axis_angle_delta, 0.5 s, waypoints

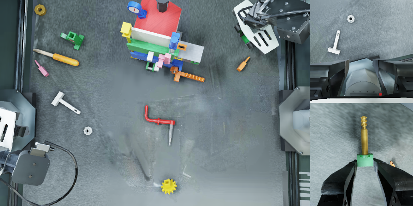R 255 -278 33, 8 -16 -98, -86 -51 1, 25. L -43 294 220, 0 -1 -100, -96 28 0, 37. Camera 2 -2 719, 8 1 -100, -1 -100 -1

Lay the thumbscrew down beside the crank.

right position: -11.3 3.9 2.5; rotation: 0.03 0.01 1.00 18.5; gripper: 0.0
left position: 0.0 0.0 0.0; rotation: -0.45 0.04 -0.89 0.1; gripper: 3.8
